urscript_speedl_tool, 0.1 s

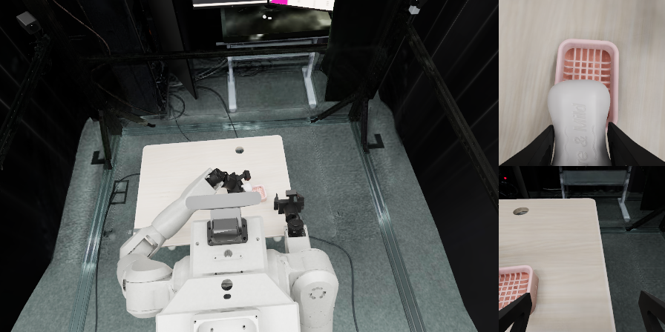R 155 1276 604, -8 37 92, 100 1 8, 89. L -52 1312 655, 55 82 14, 26 -1 -97, 44. Camera 1407, -1 86 51, 100 1 0

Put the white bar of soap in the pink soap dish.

speedl(in_tool([0.000, 0.000, 0.000, 0.00, 0.00, 0.00]), a=5) # right
rq_move(3) # right
speedl(in_tool([0.046, 0.015, 0.048, -0.04, 0.02, 0.09]), a=5) # left
rq_move(255) # left
